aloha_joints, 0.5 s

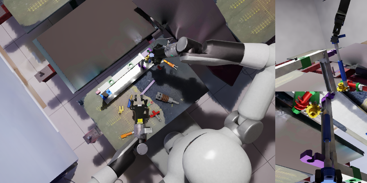R joints 133 50 -122 -99 -63 -58 1, 484 -150 236, 37 33 -87, -66 75 1, 21. L joints -70 51 125 -124 -34 -20 57, 375 20 129, 79 -62 4, -59 -77 -23, 23. Camera 329 67 1302, 6 -5 -100, -63 -77 0
[-1.228, 0.885, 2.181, -2.168, -0.601, -0.348, 0.991, 0.33, 2.319, 0.874, -2.133, -1.720, -1.105, -1.018, 0.015, 0.30]

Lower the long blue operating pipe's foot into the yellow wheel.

[-1.228, 0.885, 2.181, -2.168, -0.601, -0.348, 0.991, 0.33, 2.376, 0.856, -2.208, -1.702, -1.134, -0.995, -0.047, 0.00]
